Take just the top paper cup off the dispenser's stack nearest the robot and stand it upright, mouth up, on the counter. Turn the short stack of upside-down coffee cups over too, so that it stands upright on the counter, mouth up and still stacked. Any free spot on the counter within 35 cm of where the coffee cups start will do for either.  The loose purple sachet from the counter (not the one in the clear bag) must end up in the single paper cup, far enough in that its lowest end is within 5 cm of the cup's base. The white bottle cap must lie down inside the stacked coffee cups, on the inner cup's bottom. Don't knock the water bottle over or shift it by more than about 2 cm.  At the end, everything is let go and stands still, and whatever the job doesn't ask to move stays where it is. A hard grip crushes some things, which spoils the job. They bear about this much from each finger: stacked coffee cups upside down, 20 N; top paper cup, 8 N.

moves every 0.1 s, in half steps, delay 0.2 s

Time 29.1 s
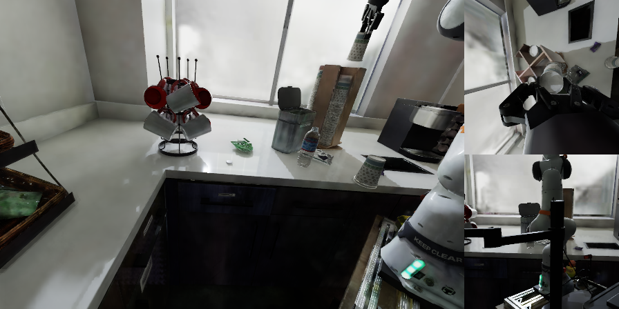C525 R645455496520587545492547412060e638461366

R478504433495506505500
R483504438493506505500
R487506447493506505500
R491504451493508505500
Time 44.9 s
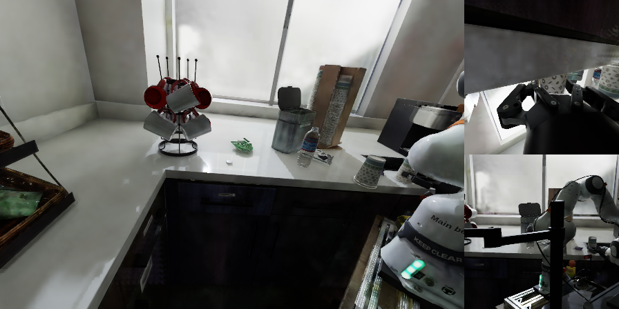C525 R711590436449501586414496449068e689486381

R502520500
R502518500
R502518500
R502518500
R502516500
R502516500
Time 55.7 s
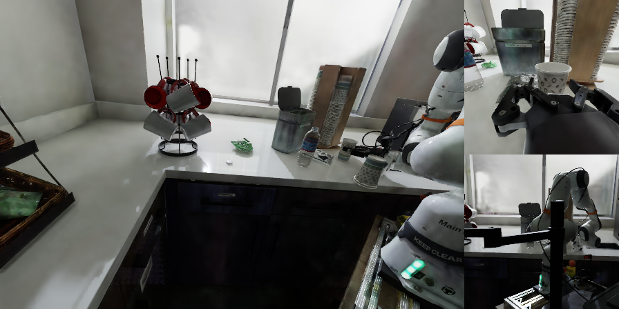C525 R660583481435508575576504565088e665474384

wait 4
R510464488
R518430477
R521392463
R520366447
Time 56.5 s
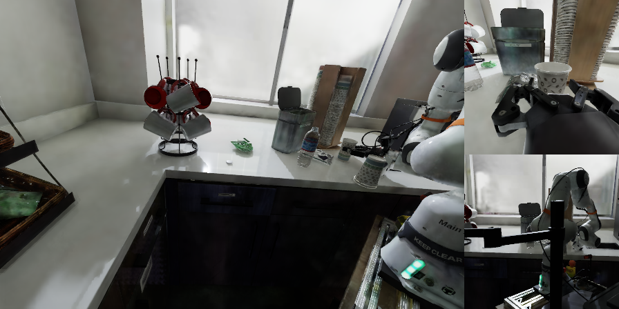C525 R661582481435508576576503565088e665473382

R512366413495494503500
R505376385493490503500
R499408372493490503500
R495434371493490503500
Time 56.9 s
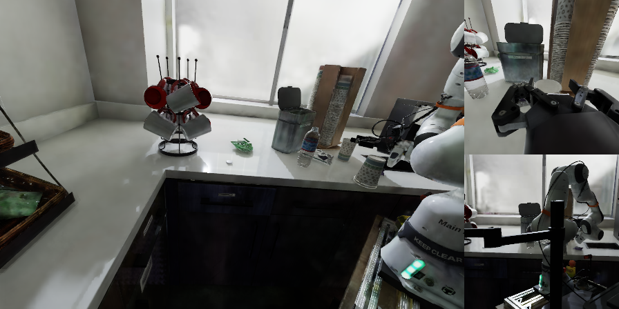C525 R664566476435507575576501565088e662466372

R492452379495490503500
R490464380495488505500
R490470380495488505500
R489474382497488508500
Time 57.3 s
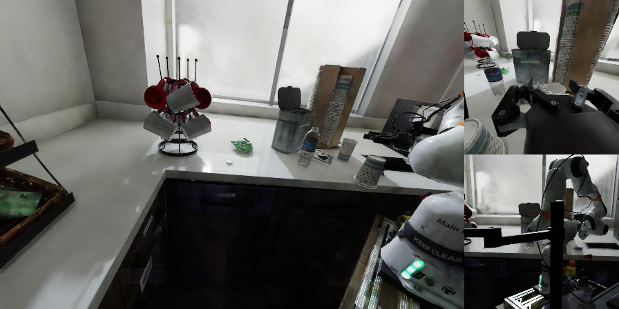C525 R666558461432509573573500568088e658459357

R491480382497488508500
R491484382497488508500
R491488384497488506500
R492500389499488506500
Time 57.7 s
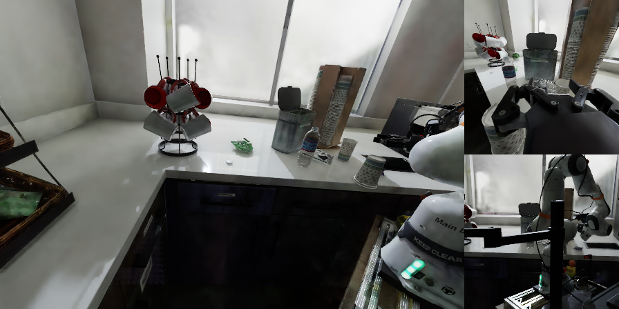C525 R666557444429510569570502571088e657457348

R492512391499488504500
R491520395501488504500
R491536403501488504500
R492548411501488504500
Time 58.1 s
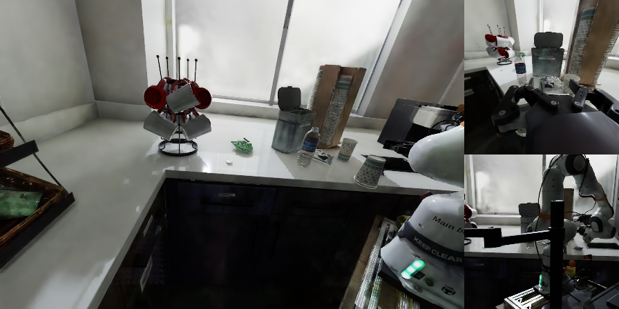C525 R666559432426511567567503574088e657457344

R494556422501488504500
R495544438501490504500
R498540447501490506500
R499534453501492506500
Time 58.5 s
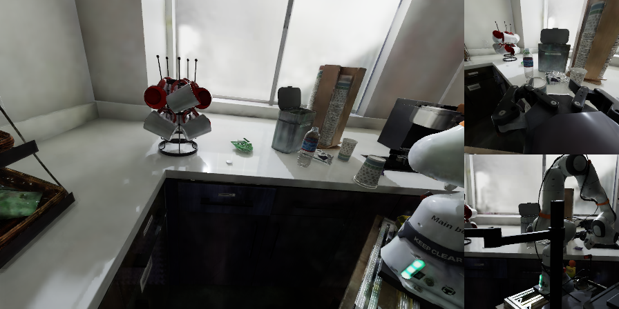C525 R666567421424512564565502576088e660458346

R500528455501492506500
R501524460501492506500
R503518464501492506500
R504514468501492506500
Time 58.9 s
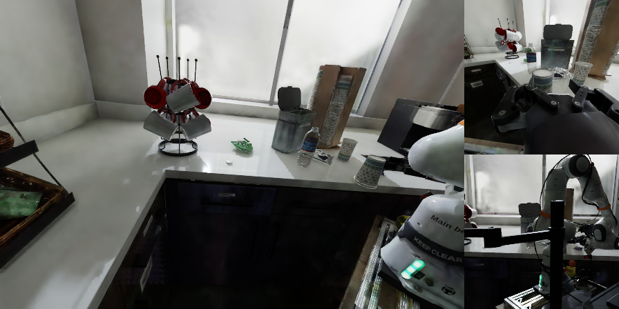C525 R665573416424512564564503577088e665459351

R504510468501492504500
R506508469501492504500
R504506468501492506500
R505504470501494506500
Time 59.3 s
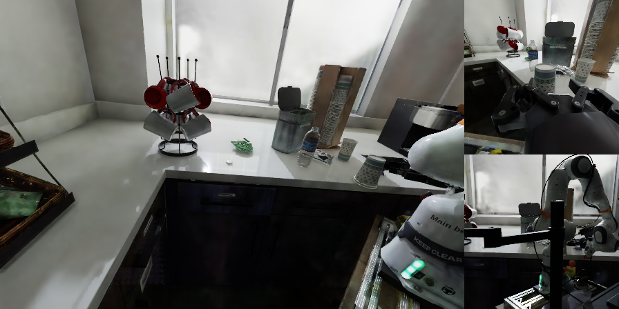C525 R665576414423513563563503577088e667461354

R503500474501494506500
R504496478503494507500
R502492480503494507500
R504490480501494506500
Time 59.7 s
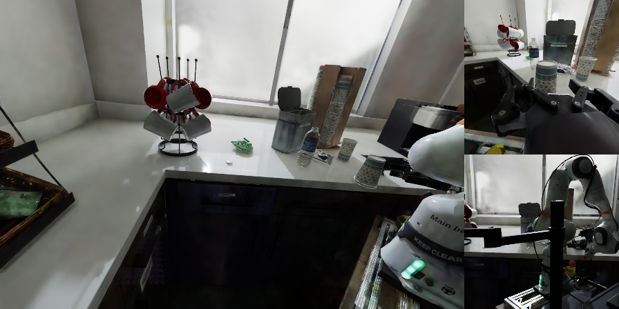C525 R665578413423513562563503577088e669461355

R504490480501494506500
R504490480501494506500
R505492485501496504500
R504496491
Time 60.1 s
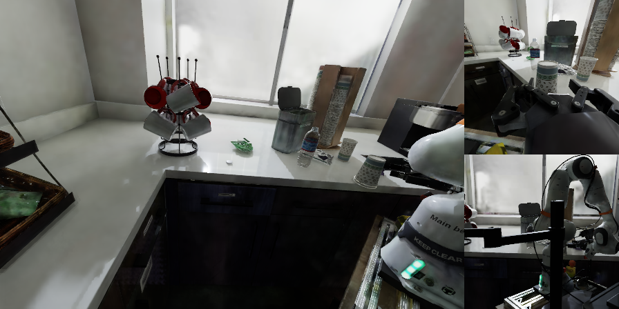C525 R665577412422511561562503579088e669462355

R501498496
hold
hold
hold
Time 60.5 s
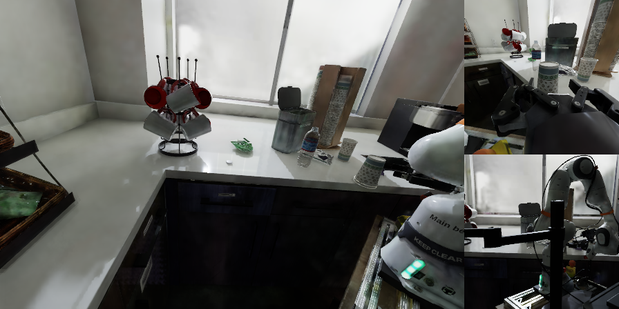C525 R666577411421510561561504579088e670462356

hold
R475506516
R453512532
R437516545
R429518552
R446518541
R455516536498506498500
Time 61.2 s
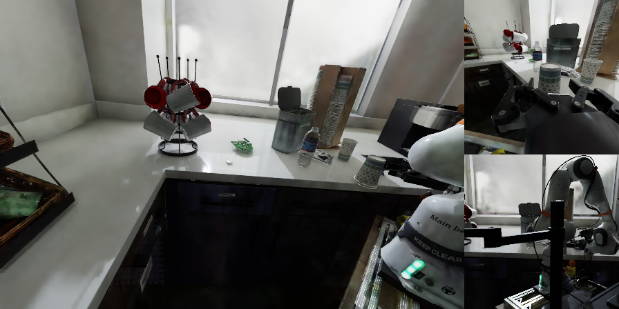C525 R659577414420508559559504581088e669462357

R463512534499508496500
R468510533499508496500
R475508526497506495500
R482506519497506495500
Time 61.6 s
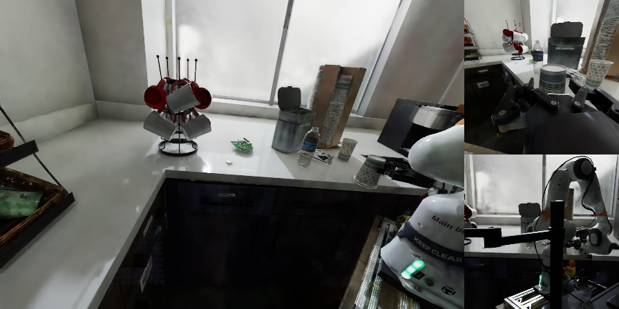C525 R654578418419508558559504581088e668462359

R489506514497506495483
R494504513497508495483
R494504513497508495485
R494504513497508495495
